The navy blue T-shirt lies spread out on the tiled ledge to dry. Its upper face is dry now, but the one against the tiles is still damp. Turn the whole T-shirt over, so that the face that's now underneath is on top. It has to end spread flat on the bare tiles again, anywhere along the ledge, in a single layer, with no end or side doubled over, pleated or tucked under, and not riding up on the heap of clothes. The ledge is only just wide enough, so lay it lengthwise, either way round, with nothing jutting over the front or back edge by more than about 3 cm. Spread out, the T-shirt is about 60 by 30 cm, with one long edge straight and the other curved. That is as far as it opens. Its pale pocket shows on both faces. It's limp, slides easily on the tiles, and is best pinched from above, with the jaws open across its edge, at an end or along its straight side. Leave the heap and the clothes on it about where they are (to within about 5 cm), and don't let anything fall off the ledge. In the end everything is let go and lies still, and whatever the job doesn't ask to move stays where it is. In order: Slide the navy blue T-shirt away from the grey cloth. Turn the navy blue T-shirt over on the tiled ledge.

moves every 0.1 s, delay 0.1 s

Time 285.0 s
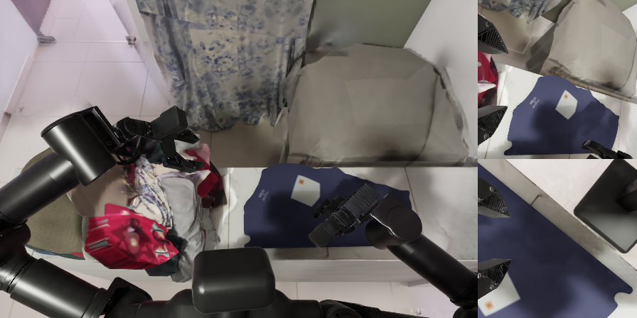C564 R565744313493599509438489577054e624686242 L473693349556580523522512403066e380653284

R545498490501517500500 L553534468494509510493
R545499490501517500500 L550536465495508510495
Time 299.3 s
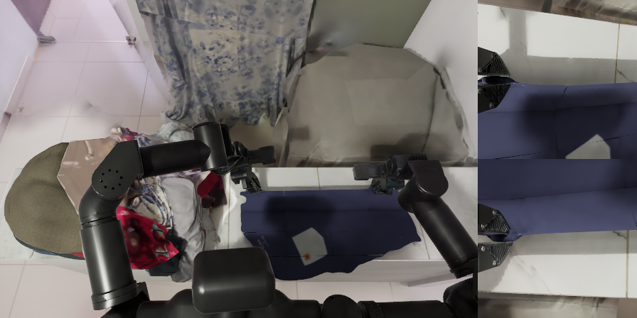C564 R615761352505599509501490600009e622688261 L512760352539592490498490401010e424667317

R491516542488500502492 L493521545504499501491
R493513533489500502492 L495517536e510523505
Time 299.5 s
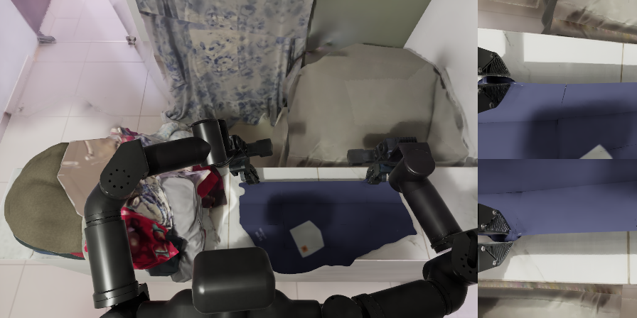C564 R614764359506600502501498600009e618692272 L511763359539592492499492400009e426670318

R495511527491500501492 L496514529e508522504
R497507518494500500492 L499511518501498499492
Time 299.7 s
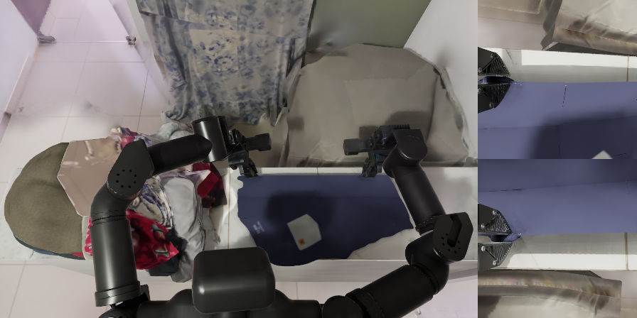C564 R613766366504600494501506600009e612695284 L510765366538592494498494400009e428673319

R498504512496500500492e484495522 L499507513
R498503506e492494511 L499503508
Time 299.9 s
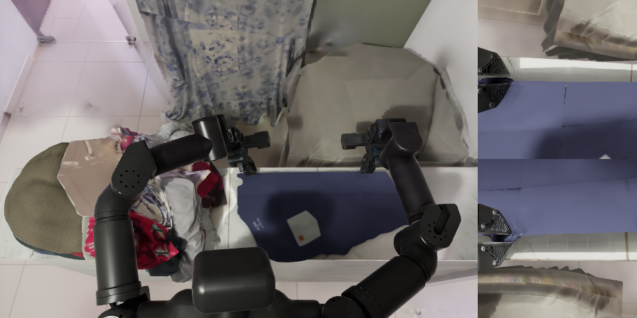C564 R612768370504599489501511599009e606696292 L510768370538592494499494400009e429677319

R498501503 L499502506
R498501500 L500502504
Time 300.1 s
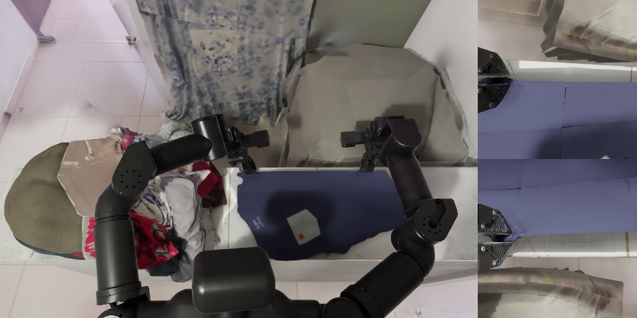C564 R612768371505599488501512599009e605695294 L510768371539592495500495400009e430677319

R498501500 L499502503
R498501500 L499501503
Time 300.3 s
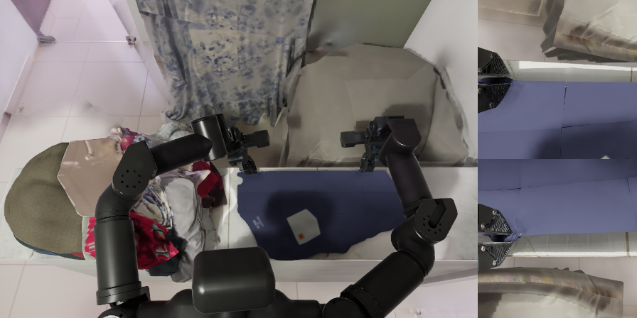C564 R612768371505599488501512599009e605695294 L510768371539592495500494400009e430677319

R498501500 L499501503
R498501500 L499501502
R498500500 L500501502
hold
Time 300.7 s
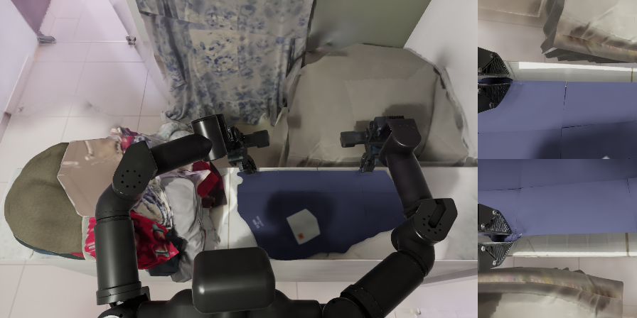C564 R612768371505599488501512599009e605695294 L510768371539592495500495400009e430677319

hold
hold
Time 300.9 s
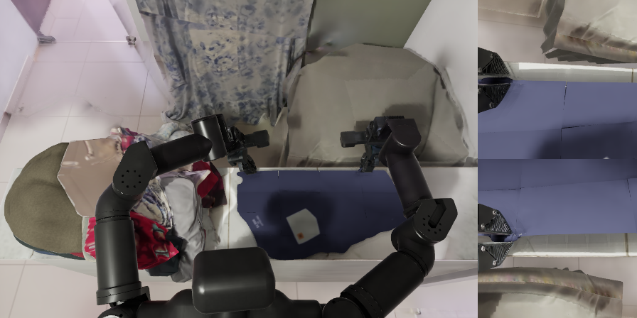C564 R612768371505599488501512599009e605695294 L510769372539592495500495400009e430677319

hold
R499500500500500500540 L500499500500500500540
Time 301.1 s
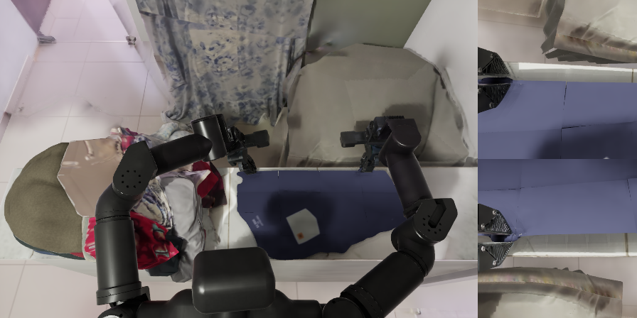C564 R612768371505599488501512599009e605695294 L510769372539592495500495400009e430677319

R499499500500500500540 L500498500500500500540
R500494500500500500540 L499494499500500500540
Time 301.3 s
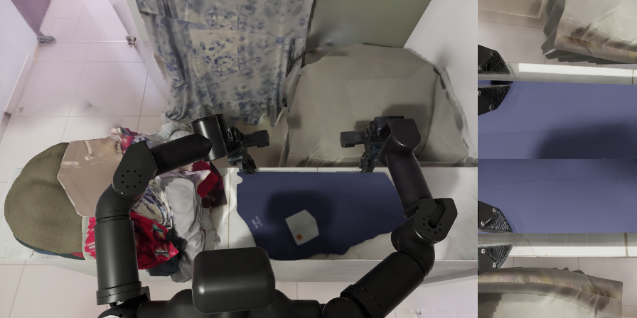C564 R612768371505599488501512599023e605695294 L509769372538592496500495400023e430677319

R500490501500500500528 L499490499500501500527
R500481502501500500516 L498481499500501500515
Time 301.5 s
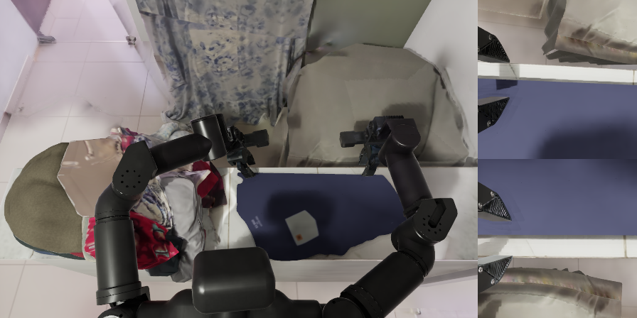C564 R612767371505599487501513599049e605694294 L509768372538592496500496400048e429677319

R500473503501500500508 L497474499500500500508
R501471503e502482500 L497472500e491492498
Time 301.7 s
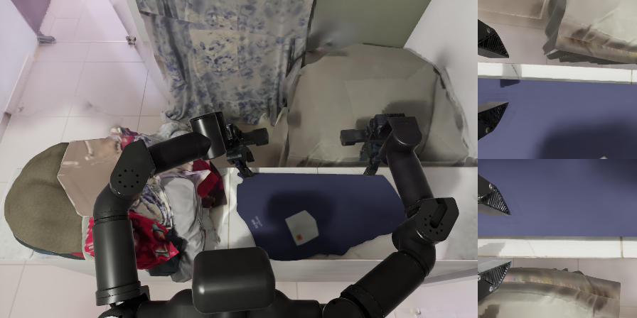C564 R611764371504599487501513599059e605693294 L508765372538593496500496400058e429675319

R501474503e501481501 L498473500e492495498
R504484502 L502485497
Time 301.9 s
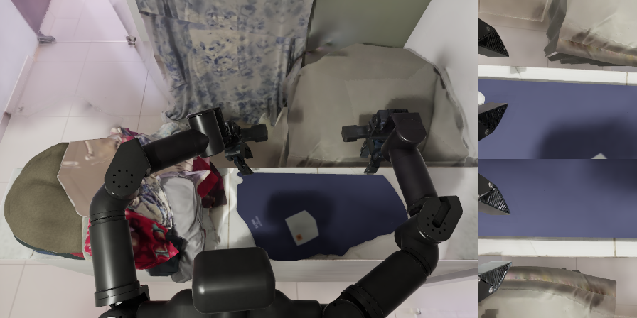C564 R611759371504599488500512599060e605690294 L507759373537593497500496400059e427673318

R503493501 L502494497
R502498500 L501498497
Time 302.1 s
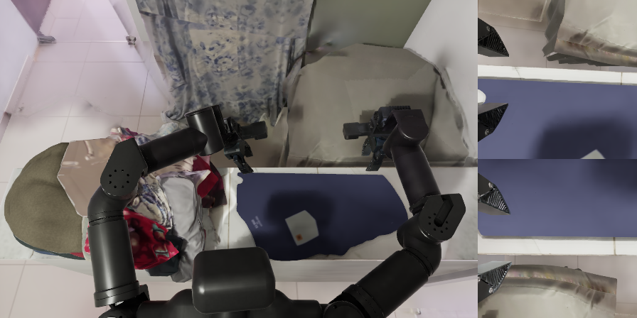C564 R611756372504599488501512599060e605688294 L507757373538593497500496400060e426673318

R501499500 L501498498
L502498498
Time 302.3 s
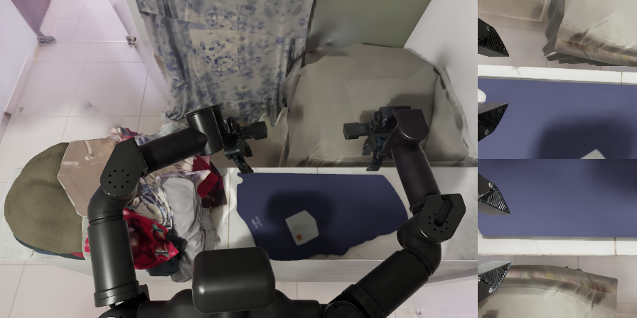C564 R611756372505599488501512599060e605688294 L507757372538593496500496400060e426673318

L502498498
L501499498
hold
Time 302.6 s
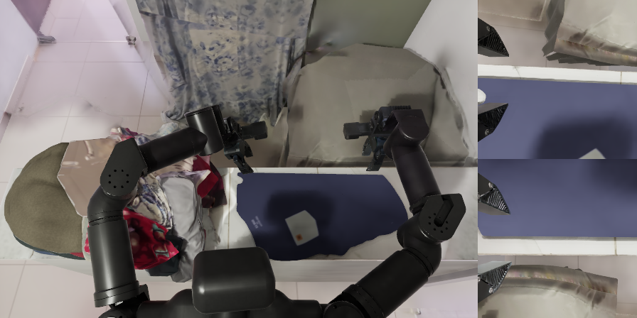C564 R611756372505599488501512599060e605688294 L507757372538592496500496400060e426673318

hold
hold
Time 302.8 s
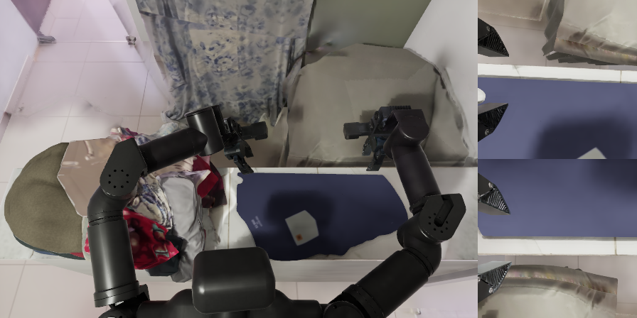C564 R611756372505599488501512599060e605688294 L507757372538592496500496400060e426673318

hold
hold
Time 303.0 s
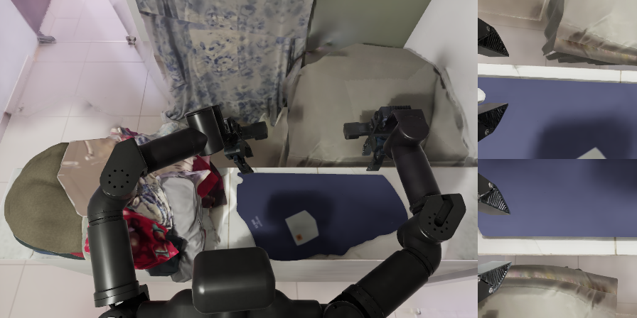C564 R611756372505599488501512599060e605688294 L507757372538592496500496400060e426673318

hold
hold
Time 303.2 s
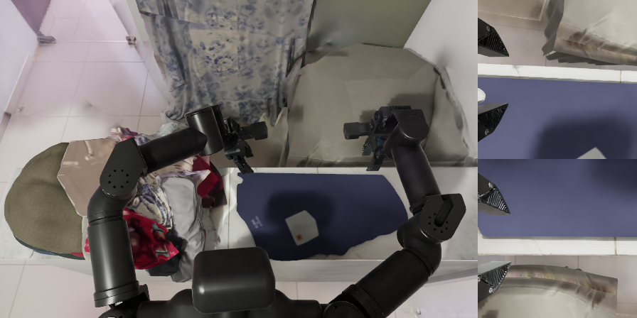C564 R611756372505599488501512599060e605688294 L507757372538592496500496400060e426673318

hold
hold
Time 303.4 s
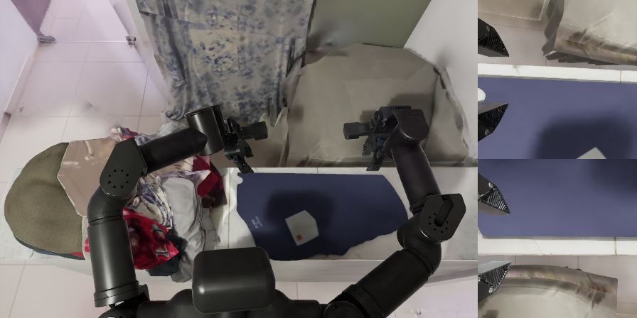C564 R611756372505599488501512599060e605688294 L507757372538592496500496400060e426673318

hold
hold
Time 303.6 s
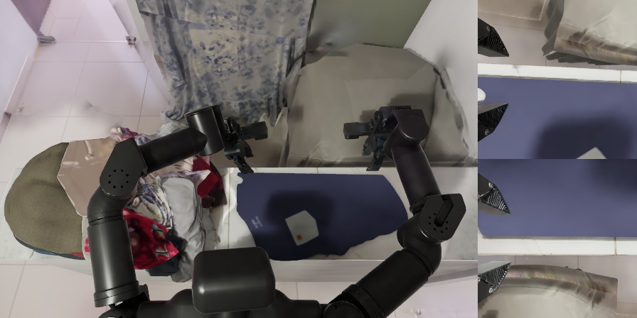C564 R611756372505599488501512599060e605688294 L507757372538592496500496400060e426673318

hold
hold
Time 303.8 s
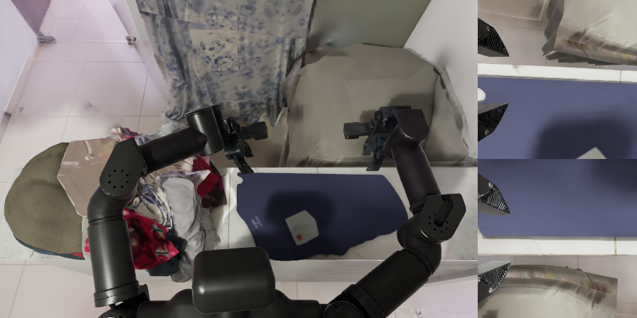C564 R611756372505599488501512599060e605688294 L507757372538592496500496400060e426673318

done
